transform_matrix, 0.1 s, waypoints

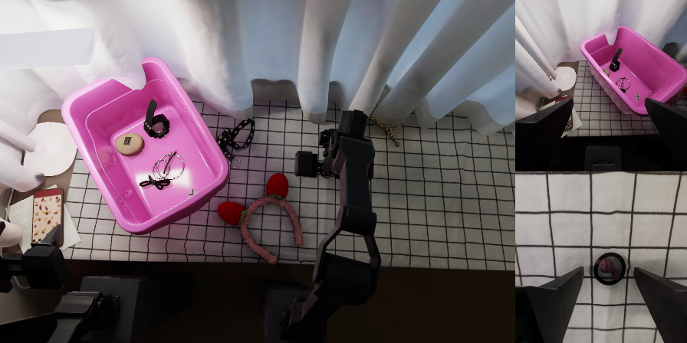R 379 -295 17, 16 1 -99, 0 -100 -1, 60. L 153 231 339, 74 1 -68, 1 -100 0, 86. Camera 121 -125 859, 28 1 -96, 6 -100 0
right matrix: 0.986 0.003 0.164 0.379 0.002 -1.000 0.007 -0.295 0.164 -0.007 -0.986 0.017; gripper: 0.060
left matrix: 0.678 0.012 0.735 0.153 0.011 -1.000 0.006 0.231 0.735 0.004 -0.678 0.339; gripper: 0.086

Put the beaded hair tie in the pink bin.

right matrix: 0.985 -0.007 0.171 0.379 -0.008 -1.000 0.006 -0.295 0.171 -0.008 -0.985 0.012; gripper: 0.020
left matrix: 0.678 0.013 0.735 0.153 0.012 -1.000 0.007 0.231 0.735 0.004 -0.678 0.339
